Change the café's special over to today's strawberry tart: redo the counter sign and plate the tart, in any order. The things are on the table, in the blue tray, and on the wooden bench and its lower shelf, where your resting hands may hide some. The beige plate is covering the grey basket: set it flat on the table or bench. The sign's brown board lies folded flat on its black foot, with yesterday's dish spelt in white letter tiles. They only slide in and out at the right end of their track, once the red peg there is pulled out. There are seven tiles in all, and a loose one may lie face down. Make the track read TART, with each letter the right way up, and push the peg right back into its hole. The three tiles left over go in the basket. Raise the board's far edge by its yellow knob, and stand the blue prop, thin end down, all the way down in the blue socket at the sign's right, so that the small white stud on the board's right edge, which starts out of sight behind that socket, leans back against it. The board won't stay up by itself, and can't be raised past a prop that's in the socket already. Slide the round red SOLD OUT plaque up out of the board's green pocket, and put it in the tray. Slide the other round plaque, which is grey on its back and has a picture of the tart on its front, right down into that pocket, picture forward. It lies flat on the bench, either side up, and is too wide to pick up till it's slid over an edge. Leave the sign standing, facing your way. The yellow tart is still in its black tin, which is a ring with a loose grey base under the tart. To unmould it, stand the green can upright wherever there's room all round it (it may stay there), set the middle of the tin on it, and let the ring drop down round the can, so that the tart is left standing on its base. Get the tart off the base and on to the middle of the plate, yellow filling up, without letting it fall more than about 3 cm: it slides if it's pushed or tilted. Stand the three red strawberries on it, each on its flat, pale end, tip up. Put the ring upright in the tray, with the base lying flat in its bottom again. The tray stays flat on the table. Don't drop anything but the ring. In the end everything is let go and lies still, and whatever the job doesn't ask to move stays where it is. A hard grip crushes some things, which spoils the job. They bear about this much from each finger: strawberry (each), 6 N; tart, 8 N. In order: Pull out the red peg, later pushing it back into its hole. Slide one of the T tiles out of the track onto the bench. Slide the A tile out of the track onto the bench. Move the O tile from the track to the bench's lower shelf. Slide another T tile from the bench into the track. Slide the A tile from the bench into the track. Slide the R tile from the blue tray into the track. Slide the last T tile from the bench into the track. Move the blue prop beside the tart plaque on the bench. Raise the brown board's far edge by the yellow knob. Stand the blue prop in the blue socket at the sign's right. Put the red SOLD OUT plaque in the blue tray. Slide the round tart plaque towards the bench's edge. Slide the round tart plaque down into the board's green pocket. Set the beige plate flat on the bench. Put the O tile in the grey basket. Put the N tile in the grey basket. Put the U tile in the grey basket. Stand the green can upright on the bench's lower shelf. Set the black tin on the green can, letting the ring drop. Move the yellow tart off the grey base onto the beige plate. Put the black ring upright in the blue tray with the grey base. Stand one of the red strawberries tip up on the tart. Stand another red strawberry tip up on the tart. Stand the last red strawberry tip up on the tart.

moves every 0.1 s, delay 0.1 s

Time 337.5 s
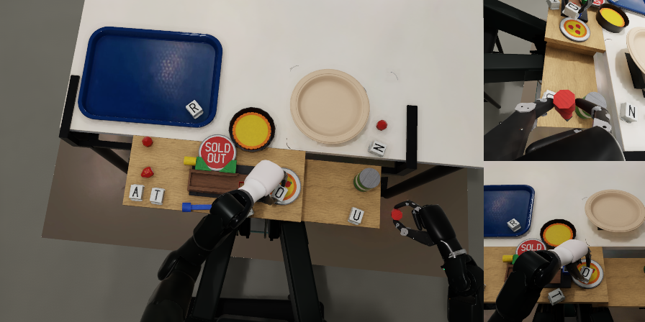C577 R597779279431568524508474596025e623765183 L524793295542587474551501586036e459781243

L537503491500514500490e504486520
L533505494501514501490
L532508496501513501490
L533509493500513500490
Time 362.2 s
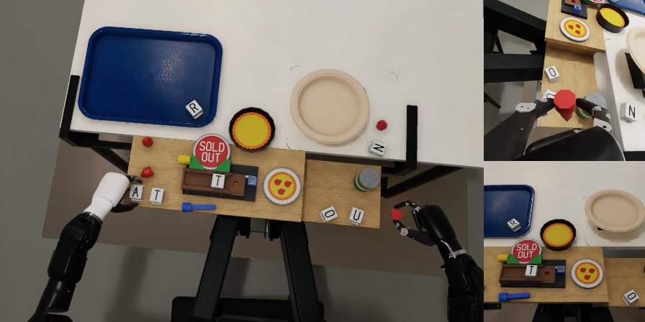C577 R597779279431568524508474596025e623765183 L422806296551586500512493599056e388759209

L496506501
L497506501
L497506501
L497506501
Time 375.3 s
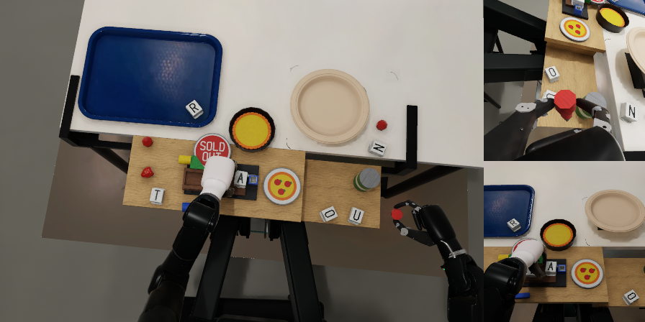C577 R597779279431568524508474596025e623765183 L492796304538592494513501599047e451786235

L513495506499501490500
L510495507499500491500
L508496505500500494500
L504497503
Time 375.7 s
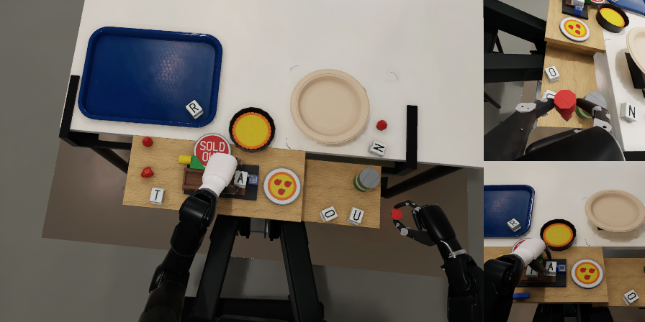C577 R597779279431568524508474596025e623765183 L495795305548587492514501599047e452786235

L504497502
L504498501
L503501501
L502505501
L501508499
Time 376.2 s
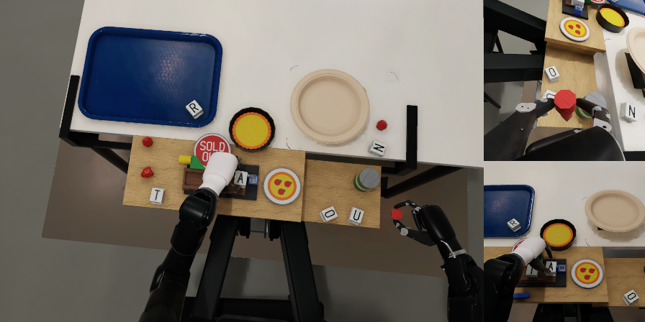C577 R597779279431568524508474596025e623765183 L496795306549587493514500599047e452786235

L501507498e495500499
L501507498e494500500
L501508499
L498509500
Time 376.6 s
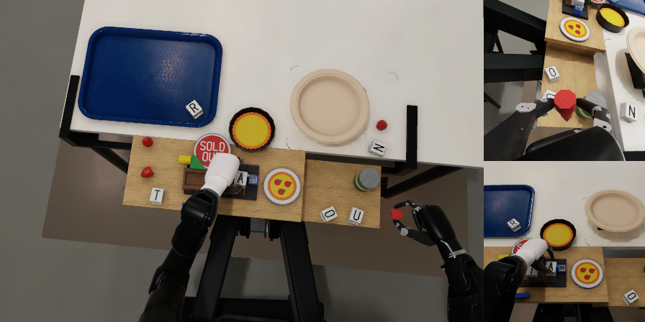C577 R597779279431568524508474596025e623765183 L497797306550587493515500599047e452786234

L500506499
L500503499
hold
L501501500499500501472
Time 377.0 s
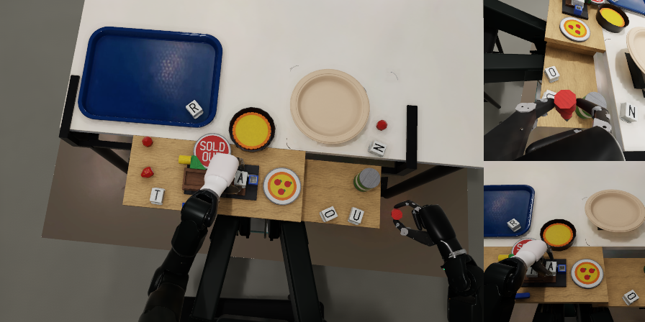C577 R597779279431568524508474596025e623765183 L496799306549587493514500599047e451786233

L501501500499500501472
L501500500500500500488
L500501500500500500492
L500501500500500500492
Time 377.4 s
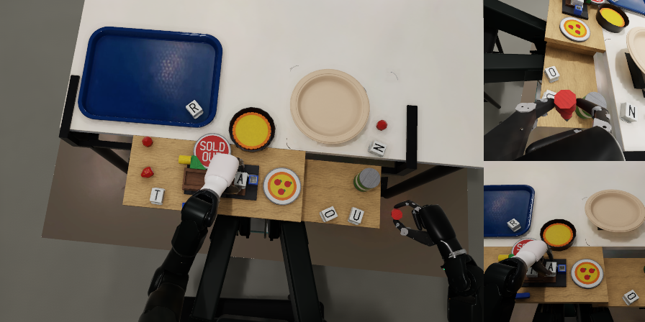C577 R597779279431568524508474596025e623765183 L497799306549587493514500599036e451786233

L500500500500500501492
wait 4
L500500498500499500490
L500499497500498499490
L499498496500497499490
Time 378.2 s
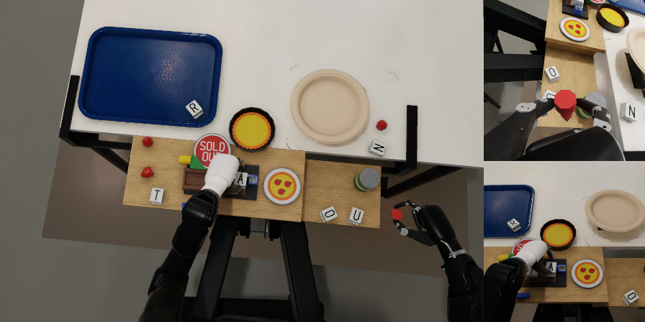C577 R597779279431568524508474596025e623765183 L496799306549587494513500599036e451787233

L498499495500497500490
L499500495500497500490
L500500495500497500490
L501500496
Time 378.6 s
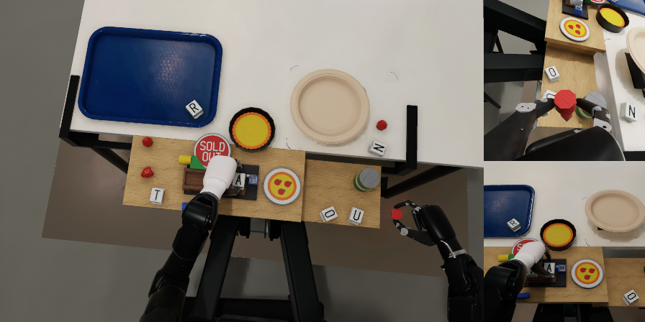C577 R597779279431568524508474596025e623765183 L495799305548587496509500600036e452787232

L501499497e507502496
L497499499e504501497
L494499500
L494500500
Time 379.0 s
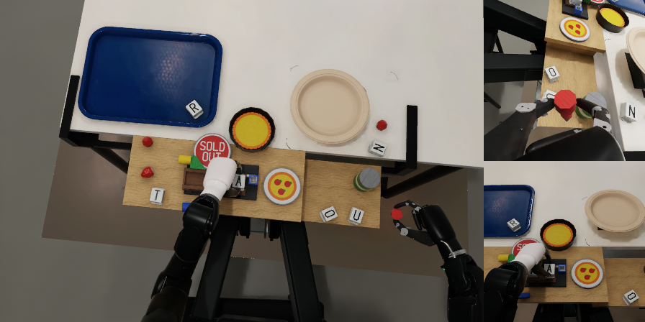C577 R597779279431568524508474596025e623765183 L495799304549587496508500600036e453788231

L494500500
L493499500
L493499501
L492499500
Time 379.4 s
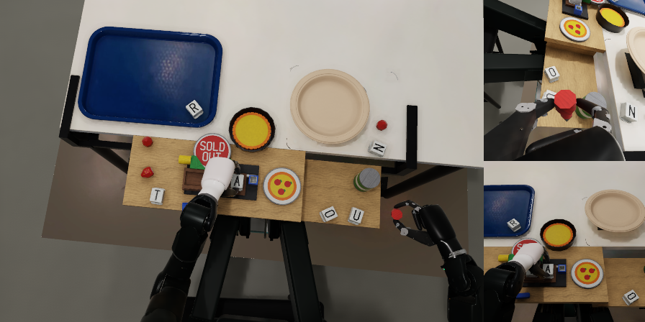C577 R597779279431568524508474596025e623765183 L494799304549587496508500600036e452788230

L492499500
L492499500
L495500500
L496499501
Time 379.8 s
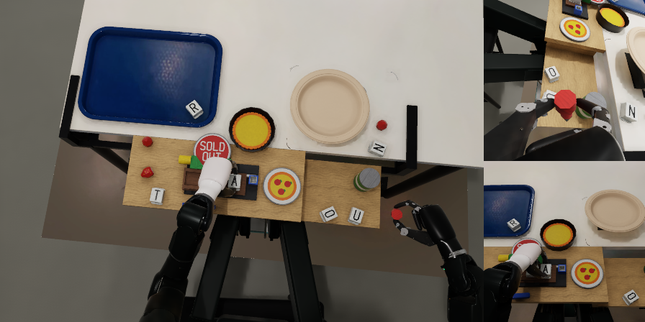C577 R597779279431568524508474596025e623765183 L492799304550587496508500600036e451788230

L497499501
L497499501
L497499501
L498499501
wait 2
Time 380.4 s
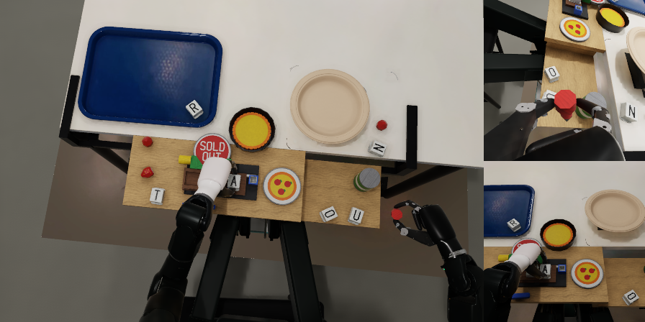C577 R597779279431568524508474596025e623765183 L492799304550587495508501600036e451788230

L499500500500499499517
L499500500500500499517
L500500500500500500512
hold
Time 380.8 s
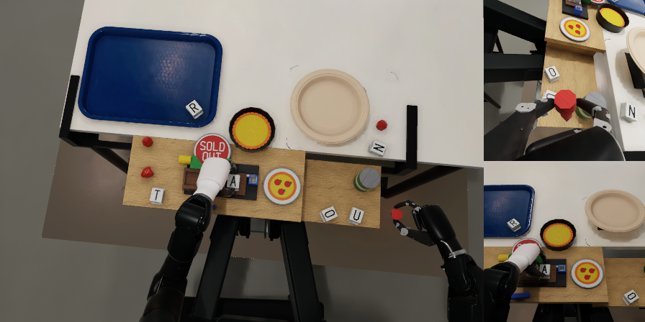C577 R597779279431568524508474596025e623765183 L491799304550586495508501600041e451788230

hold
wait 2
L501492500
L502484499
L506487499501501502500
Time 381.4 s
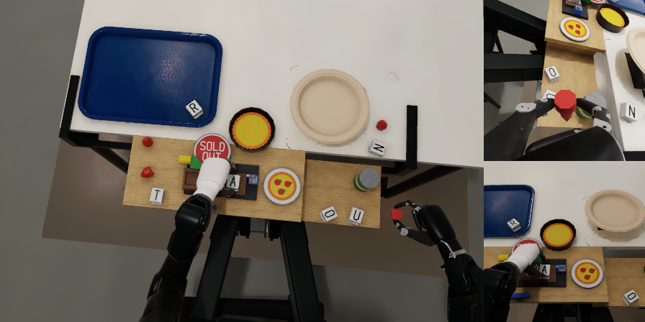C577 R597779279431568524508474596025e623765183 L491798303549587495508501600042e451788230

L509493501502501504500
L512499499501501506500
L513501499501501507500
L516500498501502506500
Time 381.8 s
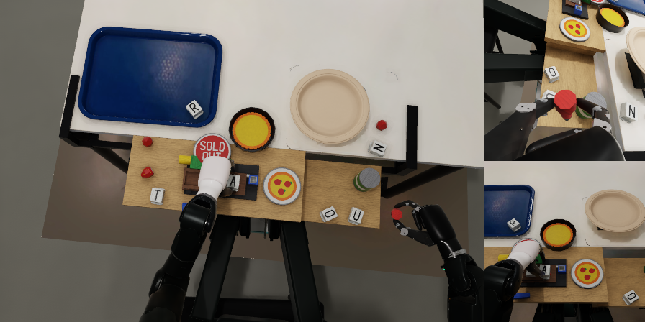C577 R597779279431568524508474596025e623765183 L491796304541591498507499600042e452787232

L516499498501502506500
L516500498501502507500e521499500
L516501497501502507500e522500498
L518501496501502505500
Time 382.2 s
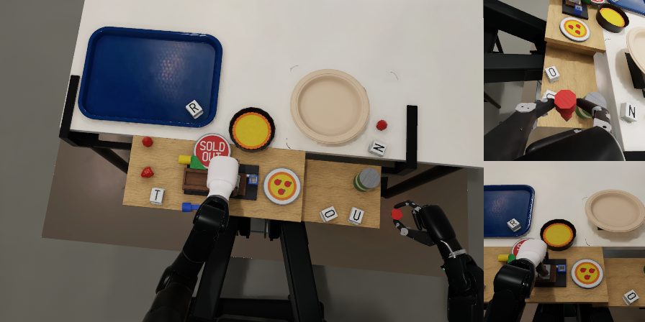C577 R597779279431568524508474596025e623765183 L494796305531595501507497600042e457786233

L517500498501502505500
L512504498500502502467
L507508498499502500467
L503511498499501499486
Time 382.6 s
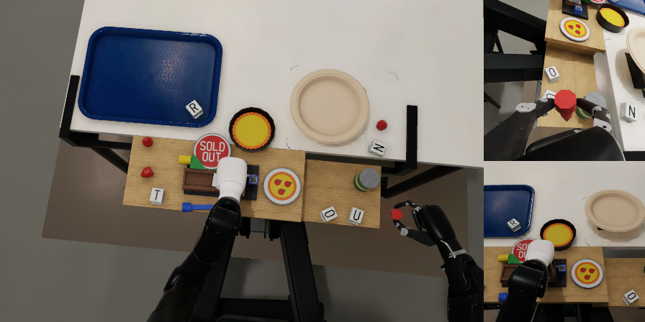C577 R597779279431568524508474596025e623765183 L498797304525597502507496600021e462786233

L503512498
L503509496
L503505496
L498502498
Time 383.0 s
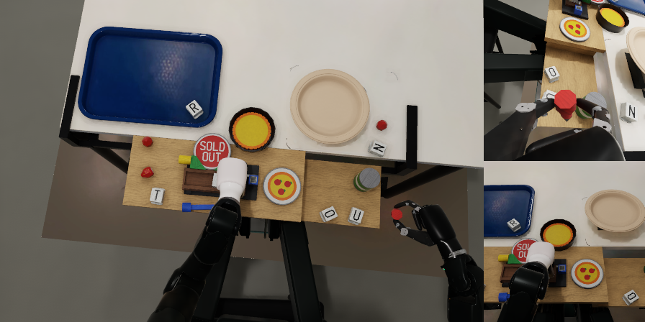C577 R597779279431568524508474596025e623765183 L498800304525597502508496600011e461787232

L493500499
L488500499e494502497
L485501500e493502497
L492502499
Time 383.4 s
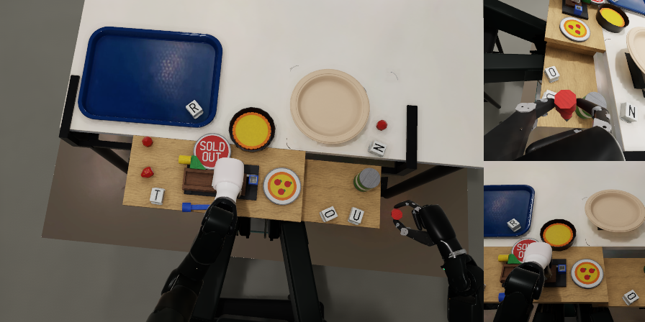C577 R597779279431568524508474596025e623765183 L495800304525597501508496600011e460787231

L493502499
L493501499
L492501499
L494501499
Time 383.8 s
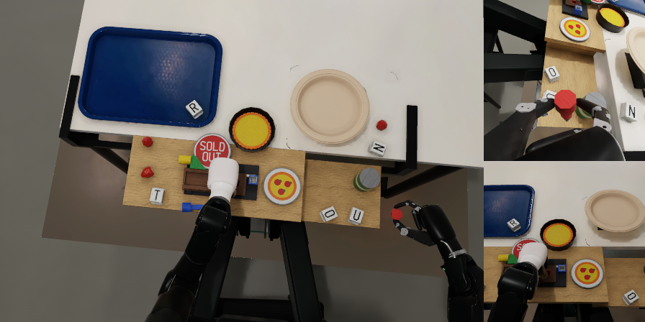C577 R597779279431568524508474596025e623765183 L492800304526597501508497600011e458787231

L495501499
L495501499
L493501499
L494502499
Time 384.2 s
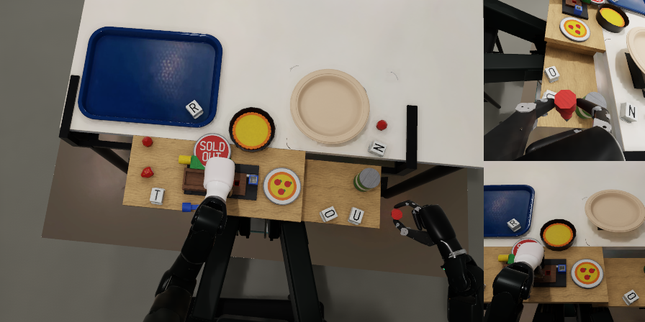C577 R597779279431568524508474596025e623765183 L489800305526597501508497600012e456787231

L497502499
hold
L502501498
L502501498
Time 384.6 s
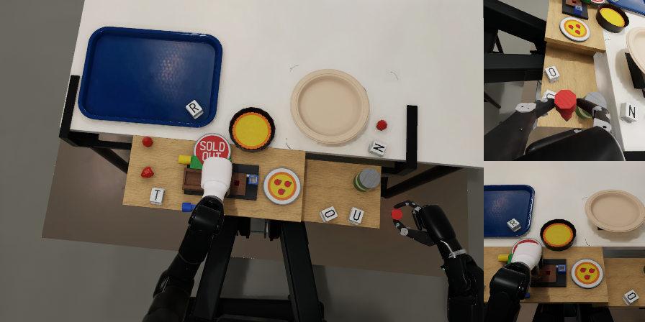C577 R597779279431568524508474596025e623765183 L488800305525597501508497600012e455788231

L502501498
hold
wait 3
L503488500
L505477501
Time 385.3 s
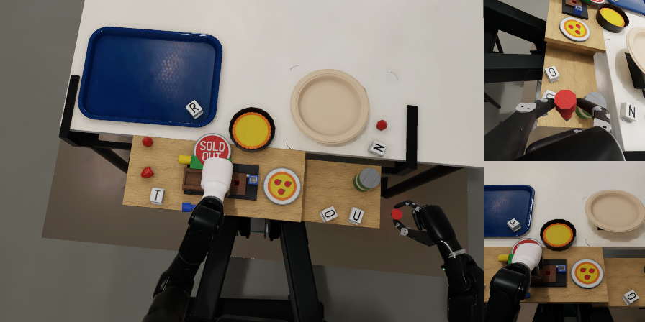C577 R597779279431568524508474596025e623765183 L488800304526597500509497600012e456787231

L498473513502493498540
L490474525503487496540
L489482528501486493531
L490488529501488493514
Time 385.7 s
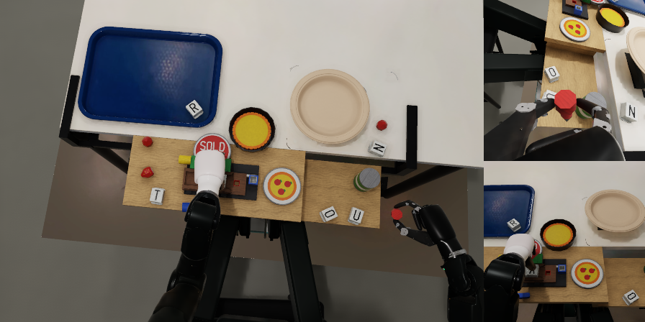C577 R597779279431568524508474596025e623765183 L484792311529596506496495600050e464785234

L483490532502489496508
L487493522502492498500e492493515
L485494523502492498500
L482495528502491497500
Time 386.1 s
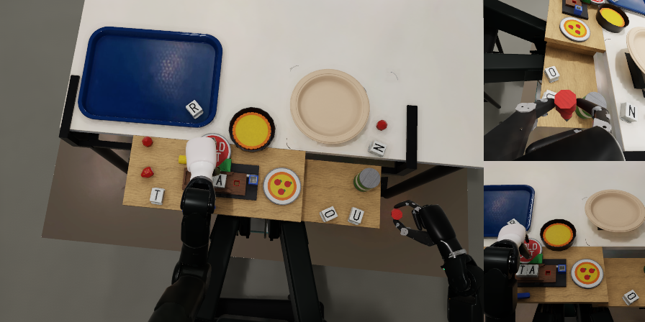C577 R597779279431568524508474596025e623765183 L479790319532594511485494599055e466783239

L480494532502490497500
L479494533502489497500
L479495534501489497500
L480496533501489497500
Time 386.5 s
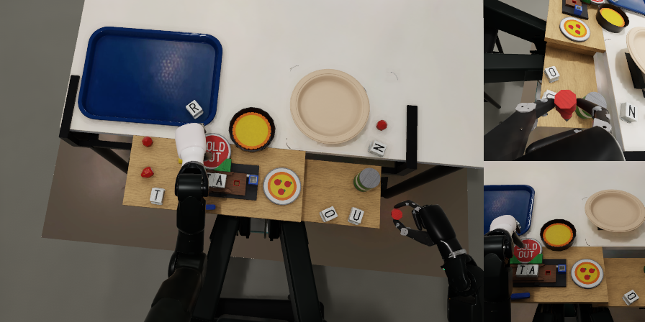C577 R597779279431568524508474596025e623765183 L473790330535592517472493596055e464779245

L480495533502489497500
L480496534502489497500
L479497533502489497500
L482498530502490497500
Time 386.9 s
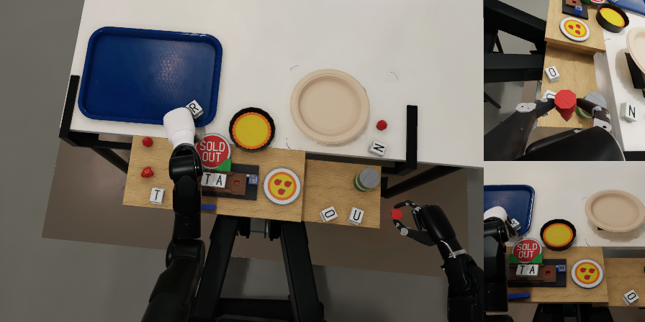C577 R597779279431568524508474596025e623765183 L465790342536590524458493591055e464774253

L486498526502491497500e511483517
L490499521501492498500e513484515
L496499517501494497500
L501499513500496497500
